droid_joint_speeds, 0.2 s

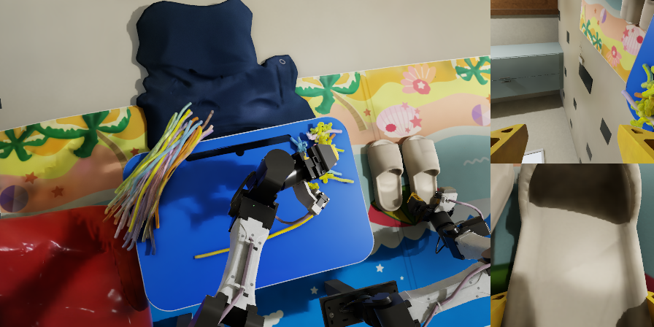R joints -76 164 78 19 -46 -59, 221 -615 -213, 77 -10 -63, -13 -99 -1, 76. L joints -34 115 71 22 43 102, 381 -157 160, 19 -94 -29, -12 27 -96, 62. Camera 331 137 952, 9 -15 -99, -19 -97 13

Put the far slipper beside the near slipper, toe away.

[0.00, 0.00, -0.01, 0.02, 0.04, 0.01, 0.00, 0.00, 0.00, 0.00, 0.00, 0.00, 0.00, 0.34]
